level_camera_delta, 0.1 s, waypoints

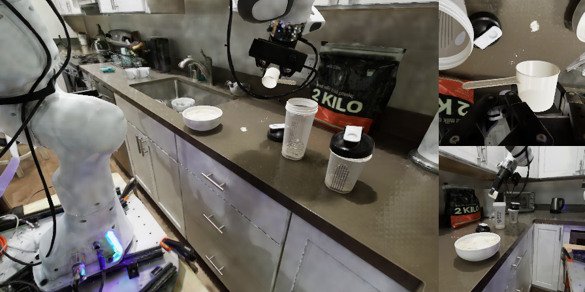R 168 163 720, 1 81 58, -91 -24 35, 45. Camera 408, 0 50 86, 100 0 0

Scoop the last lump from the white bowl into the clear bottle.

R432534531487554515460
